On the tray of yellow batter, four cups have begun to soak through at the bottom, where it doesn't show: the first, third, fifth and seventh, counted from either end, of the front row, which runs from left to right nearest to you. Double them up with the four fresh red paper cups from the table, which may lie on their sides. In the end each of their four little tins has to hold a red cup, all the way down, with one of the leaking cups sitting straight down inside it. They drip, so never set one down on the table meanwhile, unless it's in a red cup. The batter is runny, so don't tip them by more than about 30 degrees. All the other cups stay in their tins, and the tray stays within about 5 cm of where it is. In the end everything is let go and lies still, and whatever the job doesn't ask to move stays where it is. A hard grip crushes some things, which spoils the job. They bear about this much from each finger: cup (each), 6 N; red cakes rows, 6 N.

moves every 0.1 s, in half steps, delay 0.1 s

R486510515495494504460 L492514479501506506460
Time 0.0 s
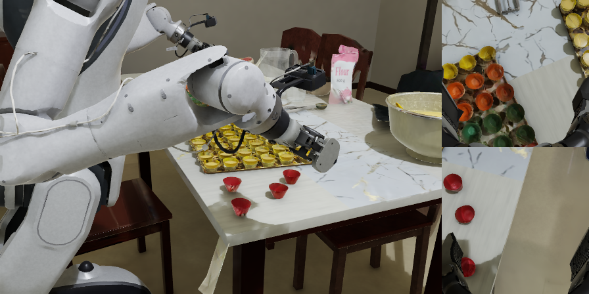C521 R540572424563562547560500420121e426556390 L497566618580559497496500400121e396552562

R472520530490486508460 L483526456504512512460
R465526541487482509460 L477534443505514518460e444482510
R462526545486482508461 L476536440505516518460e434474518
R461526544487480509473 L473540441504516519465
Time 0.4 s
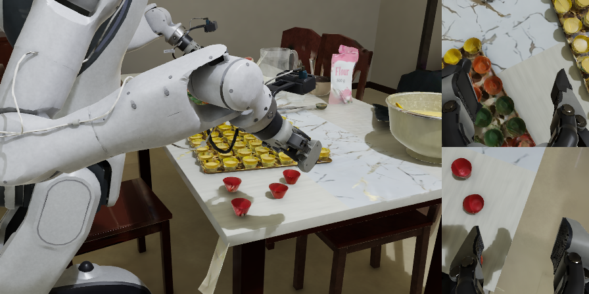C521 R535577430555568548567498426071e426556389 L493571610575566492488502401071e390551562

R461526544486480510487 L474538439503516518480
R462526542486482510500 L476534437505516518493e455474515
R465522544487482509500e523488463 L476534440507516516500e454468521
R463524543487480509500e529486457 L472538440505516518500
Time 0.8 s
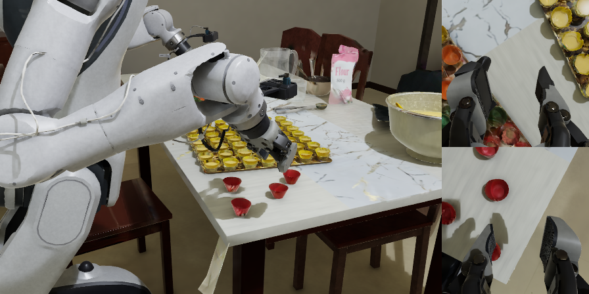C521 R527582439544577547576497435051e428555386 L489578598565575487477503403044e381547565

R459528543485478509500 L473538441504516519500
R463526540485482509500 L475536442505516518500e478476517
R465524544487482509500e545494474 L477534443505516518500e477472521
R464524546487480509500e553492467 L473538438505516518500
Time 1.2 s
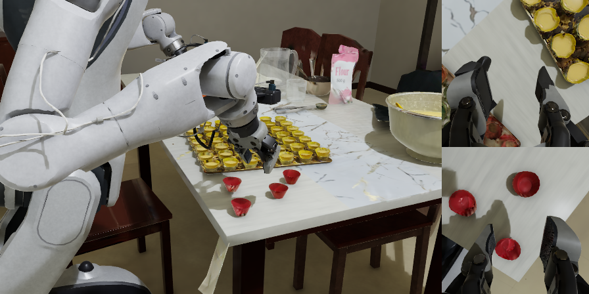C521 R519588447532584544584496446051e434554381 L483586586553583484466503406044e376543567

R464526539486478508500 L476534440504516517500
R467526538486480508500 L476534440504516517500e494482520
R468524536487484509500e557496488 L480530450505514515500e496478526
R474518533491486506500e559490481 L480526457504512512500
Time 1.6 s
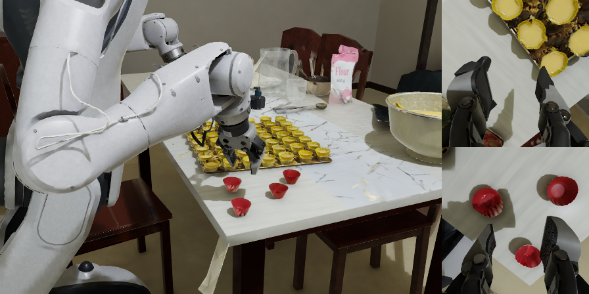C521 R512593455521590539591498458051e443554379 L479593574541589481456501410044e375540570

R482514522491486504500 L485520464503510511500
R487510513493492503500 L492512476501506506500e503486518
R489508514496496502500e540486485 L497508482502504504500e502482523
R489508514498496503500e547482478 L491510485503506507500
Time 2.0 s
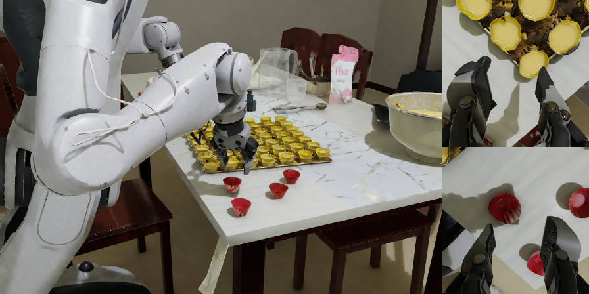C521 R508596459515592536593499464051e451553377 L476597568534592481452500412044e375538573

R493508507494492501500 L492508483501506506500
R496506507494494501500 L497506486
R493504507e534486488 L497504489501502503500e504484519
R495504508499496502500e539480482 L497504489501504503500e504480524
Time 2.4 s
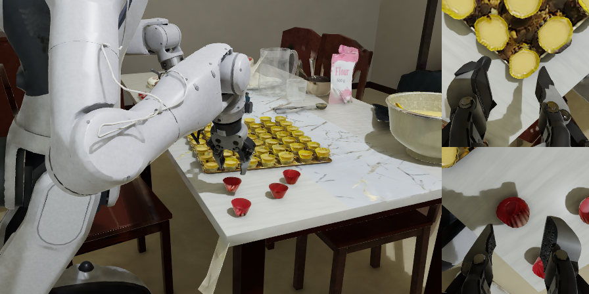C521 R506597462512593534594500467051e458552375 L474599565531593481449499414044e376537574

R497506501496494500500 L498504492
R498504503 L499504490501502503500
R494504506499498502500e530486490 L498502492
R495502504e530484490 L500500496e503490511
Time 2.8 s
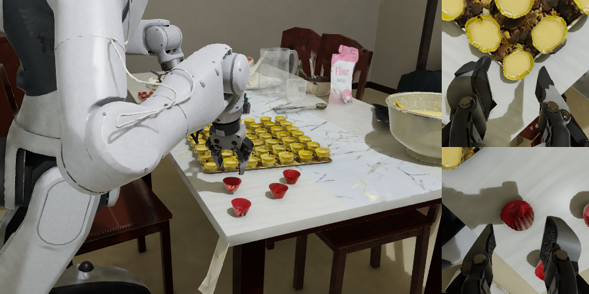C521 R505598463511594533595500469051e462549374 L474600563528594481448498415044e376534577

R503502495 Le503490511
hold
hold
hold
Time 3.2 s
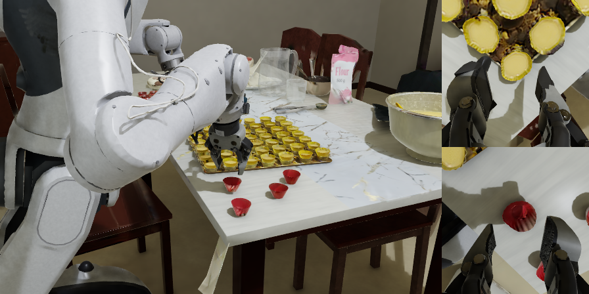C521 R505598463510594533595500469051e465548372 L474600563528594481448498415044e376533578

R501504503 L501504498
R501508503 L500508500
R501506503 L500508500
R499506502e525482490 L500508500
R499510502e529478488 L500508500e504492509
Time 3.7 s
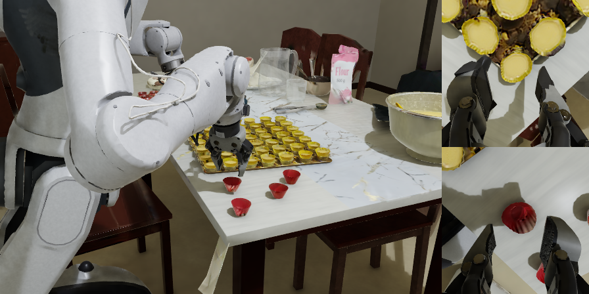C521 R505599463510594533595501469051e466547372 L474601563528594481448498415044e377534578

R503512495 L499510502e503490511
R501508498 L498508503
R500508500 L501508503
R500510500e518488495 L501508503
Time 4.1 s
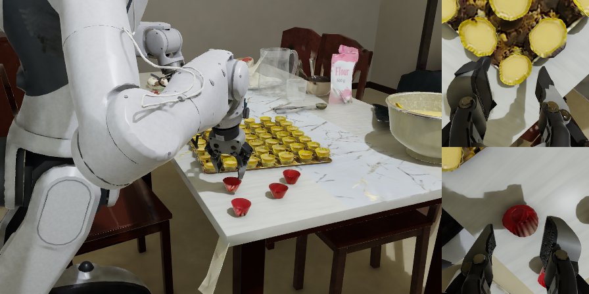C521 R505601463510594533595500469051e469545371 L474602563528594481447498415044e377533579

R500512500e520486494 L500510500
R503508495 L500508500
R501508498 L500508500
R500510500 L499508502
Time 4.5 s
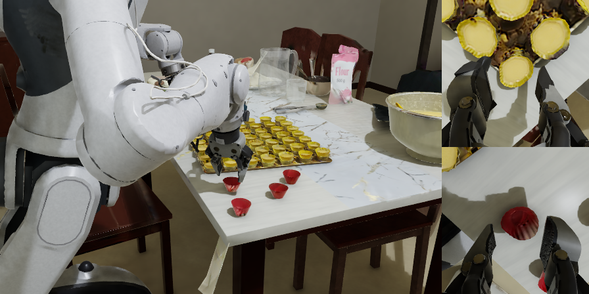C521 R505603463510594533595500470051e471543370 L474604563528594481448498415044e377533579

R500512500 L500510500
R497508501e513492499 L498508499
R496508502e515490498 L498508499
R501510498 L499508502
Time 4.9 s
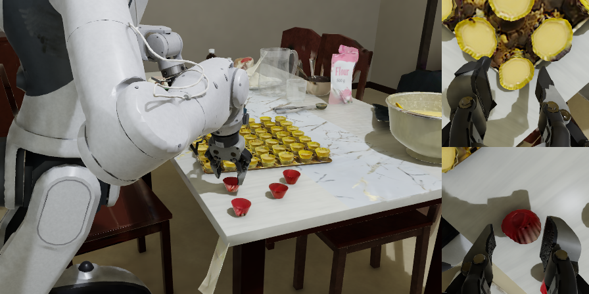C521 R504605463510594533595501469051e472543370 L474605563528594481448498415044e377534578

R501510498 L499508502
R501508498 L500508500
R500506500 L500506500
R498504499 L500504500
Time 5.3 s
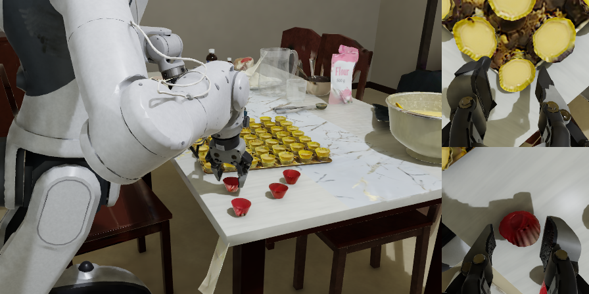C521 R505606463510594533595500469051e472542369 L474606563528594481448498415044e377534578

hold
hold
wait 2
R500500500500500500484 L500502500500502500489
R500500500500500500484 L500502500500502500489
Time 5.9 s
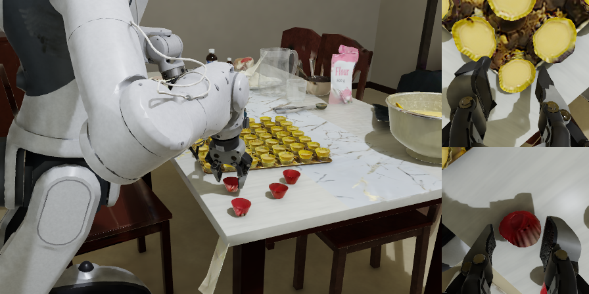C521 R505607463510594533595500469048e472542369 L474607563528594481447498415042e377534578

R500500500500500500490 L499502502500500500493
hold
R500486500 L499494502
R500472500 L500486500
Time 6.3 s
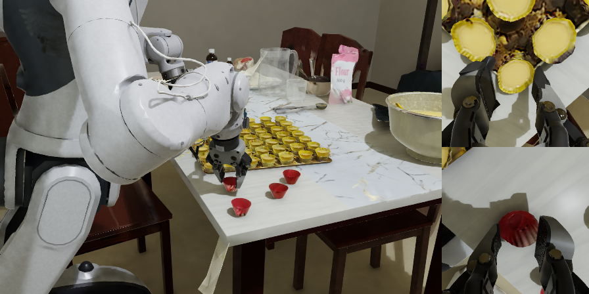C521 R504606463510594533595500470038e472542369 L474607563528594480447498415036e377534578

R503454507500500500507 L500482500
R503446511 L500482500
R494454539501494498500e533504526 L502480501
R485466561501490498500e541518544 L503476502
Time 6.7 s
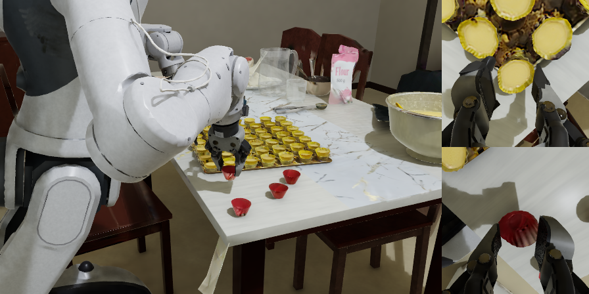C521 R504599465509594532595501470038e475542370 L474604563528594481447498415036e377533579

R487480546501492498500 L503482502
R488488549503494499500 L505486503
R482496559500492500500 L503484502
R477494575502488501500e539518562 L505480503
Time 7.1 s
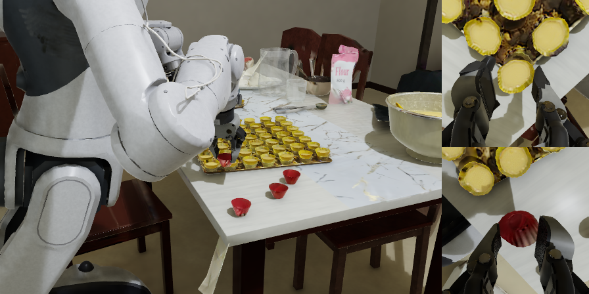C521 R501595474508594532597500476038e480545379 L474601563528594480447498415036e378532580

R475494577502488501500e545508564 L511484509
R482496574501488498500 L518488513e516488520
R479496574501488498500 L520492517e519486522
R475496574502490501500 L519492519
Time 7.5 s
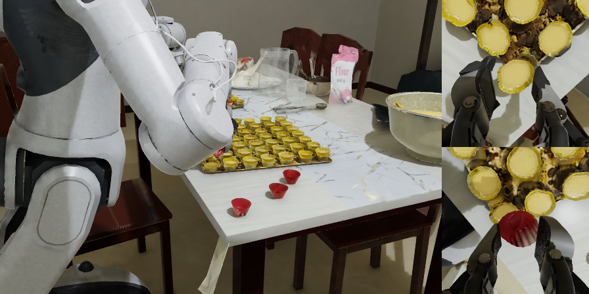C521 R497595489506594533599500483038e487549392 L477598565528594480447498415036e380531582

R474496576502490501500e537494568 L520492517
R476498572500488500500e545486568 L518492516
R483496572499486497500 L523494519
R479496574501488498500 L526496523e526494514
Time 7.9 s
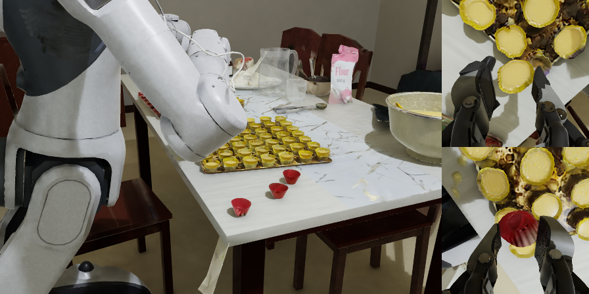C521 R492595503503594533600500491038e492549405 L480596569528594481447498415036e383530584

R476496572500490500500 L529498525e528492515
R474496571500490500500e528478572 L528498527
R475496574502488501500e531470571 L529496525
R483496572499488497500 L529498525
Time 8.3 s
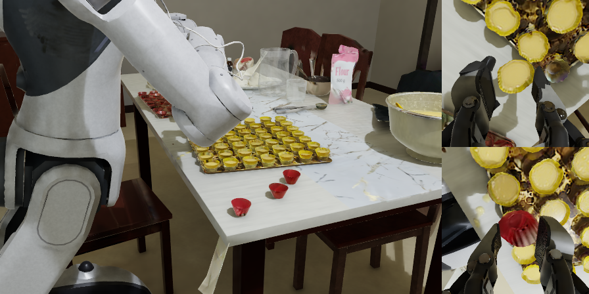C521 R487595517499594534600501498038e495548420 L486596574528594481447498415036e389530586

R480496573501488498500 L530498524
R475496574501488498500 L530498524e530494512
R474498571500490500500e507468571 L530498524e530492512
R473496573500490500500e508462574 L527498529
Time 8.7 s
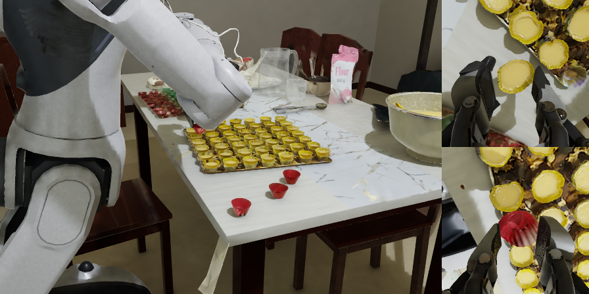C521 R482595531497594534600501506038e495544434 L492596579528594481447498415036e395531587

R483494572499488497500 L529498525
R479496572501488498500 L530498524
R474500571500490500500 L526498519
R476504565500490500500 L519500514e520488510
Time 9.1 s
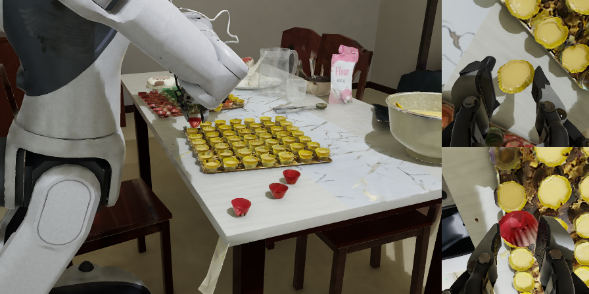C521 R479595546495594533599500514038e494539448 L497596585528594481447498415036e400531588

R479502556500492500500e485470554 L512500510e514484511
R485502543500494500500e490470543 L509498513
R495498527 L506498506
R493502522 L507500504
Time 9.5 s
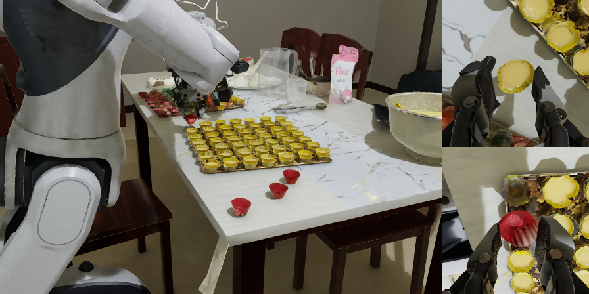C521 R475596556493594533598500519038e491534458 L500596587528594481447499415036e403530589

R492504521500496500500 L508500505
R490504520 L510500506
R494504517 L507500504e508488510
R494502513500498500500 L505500503e505484510
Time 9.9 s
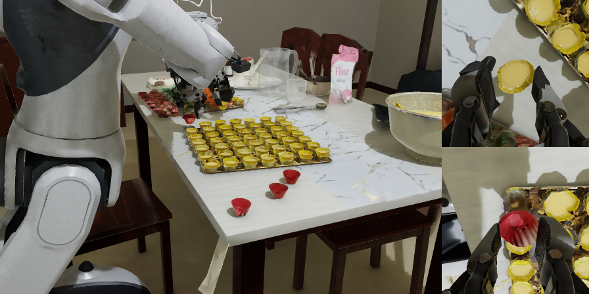C521 R474597559493594533598500521038e488533461 L501596588528594480447498415036e405530589

R495502511e499484513 L503498507
R495502511e499484513 L504498505
R500502512499498497500 L505500503
R497502512 L505500503
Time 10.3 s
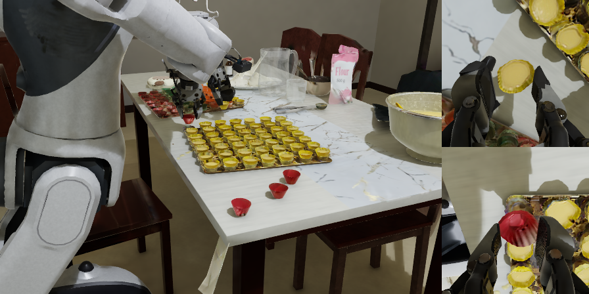C521 R473598561492594533598500522038e487531464 L502596589528594481447498415036e406528590

R497498508
R498498503
hold
hold
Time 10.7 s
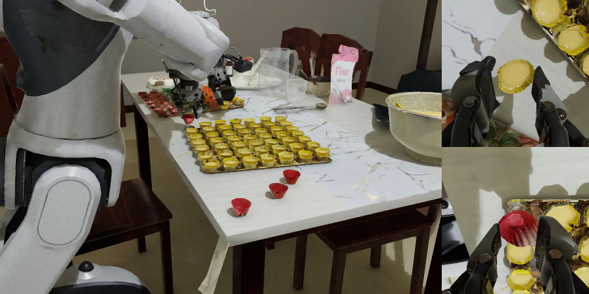C521 R473598563492594533597500523038e486530465 L502596590528594481447498415036e406528590

hold
R497502501
R497506501
R498510499
R498512499
R500512500
R500510500
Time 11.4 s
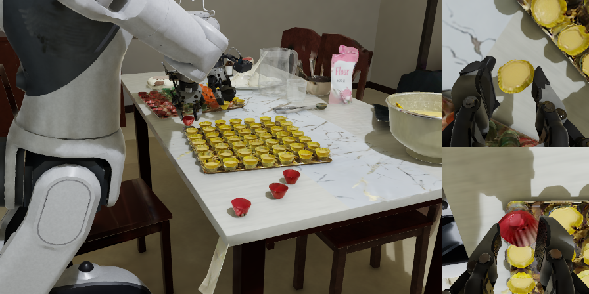C521 R473600563492594533597500523038e486531465 L502596590528594481447498415036e406528590

R498510499
R498510499
R498512499
R499508502
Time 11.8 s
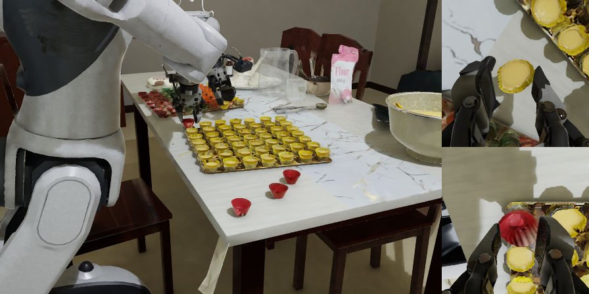C521 R473602563492594533597500523038e485531465 L502596590528594481447498415036e406528590

R499508502
R497510501
R498510499
R498508499
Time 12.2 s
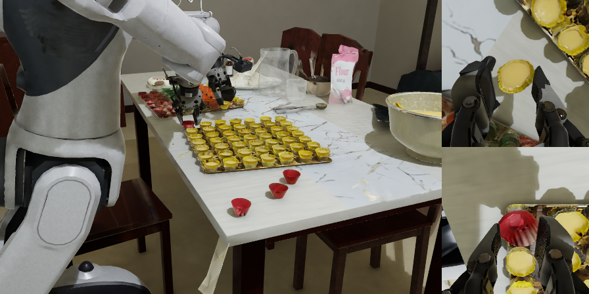C521 R472604563492594533597500523038e484531466 L502596590528594481447498415036e406528590

R500506500
R500504500
hold
hold
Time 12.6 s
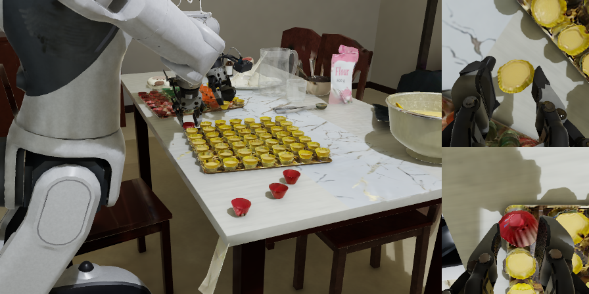C521 R473605563492594533597500523038e484532466 L502596590528594481447498415036e406528590

hold
R498500499500498500514
R500500500500498500507
hold
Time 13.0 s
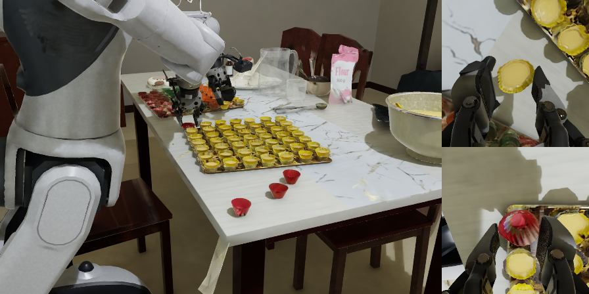C521 R472605563492594533597500523044e484532466 L502596590528594481447498415036e406528590

hold
hold
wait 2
R500482500
R500464500
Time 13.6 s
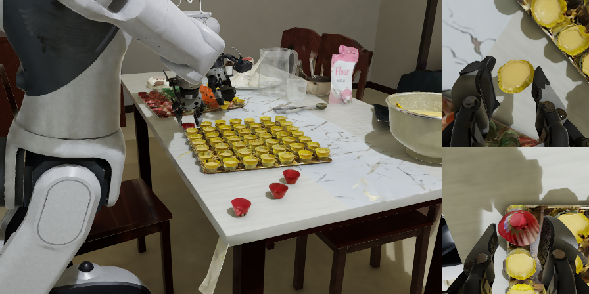C521 R472605563492594532597500524045e485532465 L502596590528594481447498415036e406528590

R517462480502504501500
R537472457502508501500
R552490440500510500500
R553498439500512500500
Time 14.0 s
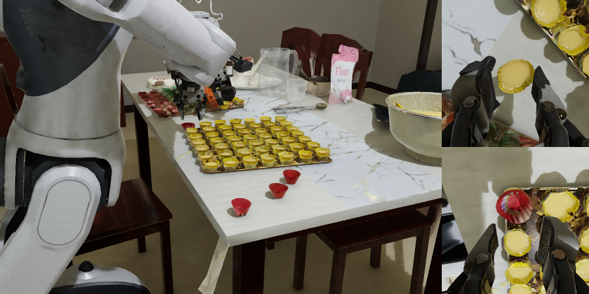C521 R476598558493594534598500521045e490532460 L502596590528594481447498415036e406528590

R551502438500512500500
R538502455500508500500 Le500488507
R536502454497508501500 L487500487e486484510
R540500447499508502500 L472500480
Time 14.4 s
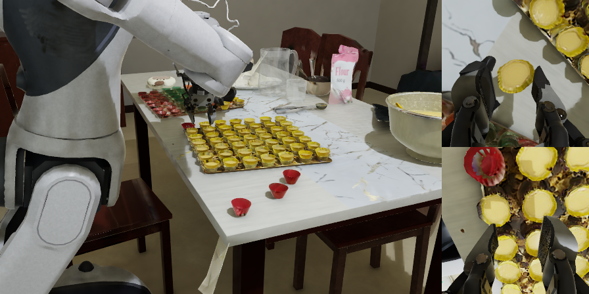C521 R484598547495594534599500514045e498534448 L502596589528594480447498415036e406527591

R550502439500510500500 L468502468
R539502453500510500500 L476502478
R536502454500508500500 L467500470
R540500447500510500500e526492448 L456500458
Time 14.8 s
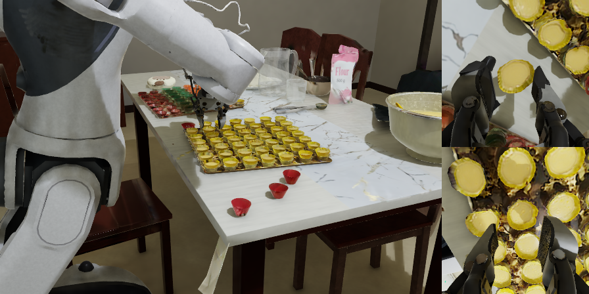C521 R492598538497594535600500509045e502535438 L497596584528594481447499415036e400525592

R548502438497512501500e526490440 L445502449
R539502453498506499500 L460502463
R539502453500508500500 L460504463
R543498447500510500500 L452506456
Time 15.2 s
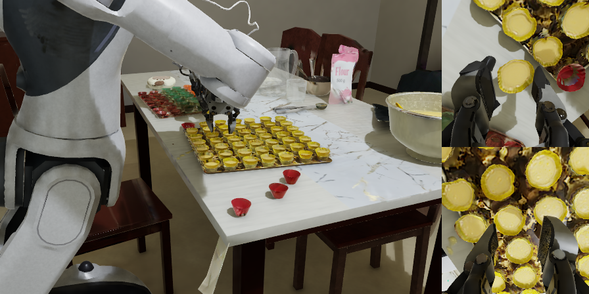C521 R499598528499594534600500503045e506534429 L489596576528594481447499415036e392520593

R548500438500512500500 L444508450
R535500456500508500500 L459506465
R536502454500508500500 L466508472e481492497
R540500447500510500500 L470510472e481492497
